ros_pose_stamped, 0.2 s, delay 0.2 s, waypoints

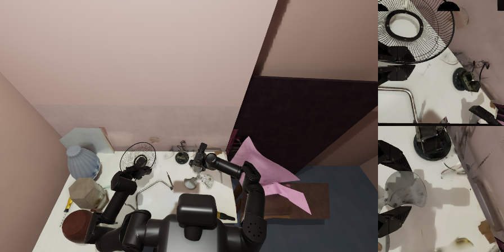R 502 -25 47, 16 6 -99, -31 -94 -11, 80. L 434 327 109, 53 -26 -80, -63 -76 -17, 7. Camera -97 23 1256, 65 2 -76, 6 -100 2
right_pose: {position: {x: 0.5022, y: -0.0247, z: 0.0475}, orientation: {x: -0.983, y: 0.163, z: -0.073, w: 0.043}}
right_gripper: {position: 0.0800}
left_pose: {position: {x: 0.4340, y: 0.3271, z: 0.1090}, orientation: {x: 0.885, y: -0.345, z: 0.313, w: 0.027}}
left_gripper: {position: 0.0072}

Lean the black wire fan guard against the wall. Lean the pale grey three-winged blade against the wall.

right_pose: {position: {x: 0.5428, y: -0.0324, z: 0.0775}, orientation: {x: -0.969, y: 0.163, z: -0.175, w: 0.061}}
right_gripper: {position: 0.0397}
left_pose: {position: {x: 0.4543, y: 0.3232, z: 0.1240}, orientation: {x: 0.885, y: -0.260, z: 0.385, w: 0.026}}
left_gripper: {position: 0.0000}
